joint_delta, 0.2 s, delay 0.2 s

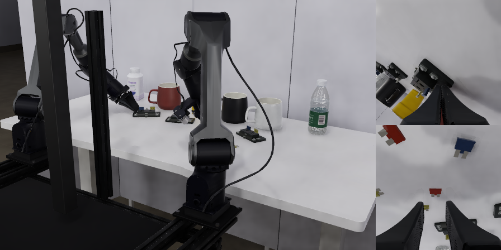R joints 42 101 -60 -30 55 -79, 288 -147 45, 28 -26 -93, 65 76 -2, 26. L joints 16 118 -67 -63 55 -102, 413 264 22, 30 -67 -68, 42 74 -53, 0. Camera -826 -796 500, 79 53 -32, 56 -83 0

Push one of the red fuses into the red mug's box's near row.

R494496516479478519501
